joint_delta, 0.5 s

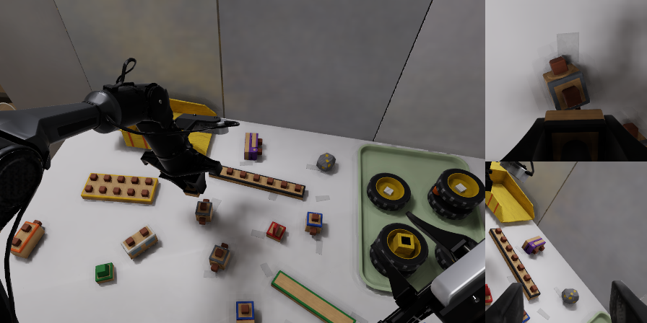R joints 32 39 -19 -46 -6 10, 219 -146 292, 77 60 -19, 60 -60 53, 50. L joints -12 109 -74 -18 56 6, 359 177 101, 2 -26 -97, -14 -96 25, 30. Camera -20 -9 693, 61 14 -78, 22 -97 0

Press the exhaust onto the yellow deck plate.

R492479439544691532501 L563523483625525384470
